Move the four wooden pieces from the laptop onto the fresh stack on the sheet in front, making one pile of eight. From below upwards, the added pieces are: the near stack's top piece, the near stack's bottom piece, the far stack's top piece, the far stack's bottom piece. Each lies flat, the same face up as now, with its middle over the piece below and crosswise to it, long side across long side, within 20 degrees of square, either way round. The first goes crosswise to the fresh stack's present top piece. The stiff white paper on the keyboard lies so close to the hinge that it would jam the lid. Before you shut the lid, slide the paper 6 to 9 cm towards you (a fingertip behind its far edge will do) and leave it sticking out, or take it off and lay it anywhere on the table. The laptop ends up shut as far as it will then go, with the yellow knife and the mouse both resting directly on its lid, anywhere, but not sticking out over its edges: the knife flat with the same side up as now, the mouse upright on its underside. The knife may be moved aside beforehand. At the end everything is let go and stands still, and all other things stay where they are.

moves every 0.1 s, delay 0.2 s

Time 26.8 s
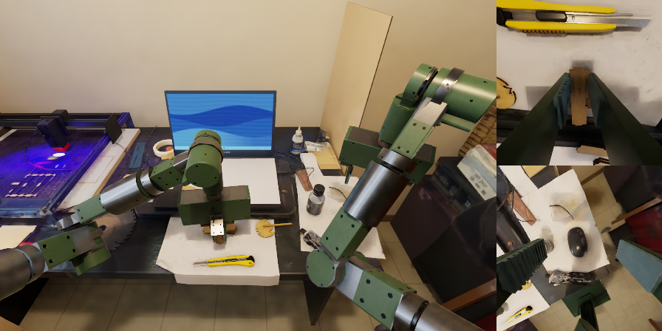C540 R572601355514596524586500449086e536601305 L481632340500600500401500488020e411601327 E500540

hold
L500500500500501500517
L500500500500501500517
L500499500500500500506
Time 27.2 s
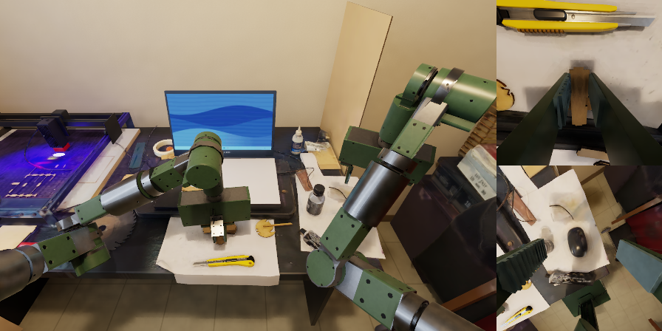C540 R572601355514596524586500449086e536601305 L481633340500600500401500488020e411601326 E500540

hold
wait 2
L500493500
L500488500
L499485500
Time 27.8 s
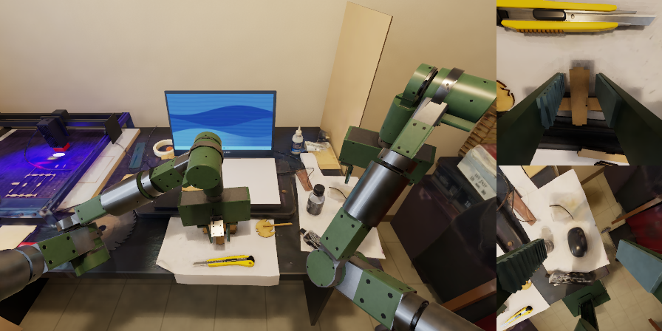C540 R572601355514596524586500449086e536601305 L481633340500600500401500489037e411601327 E500540

L500485500
L500485501
L500485500
L501491500
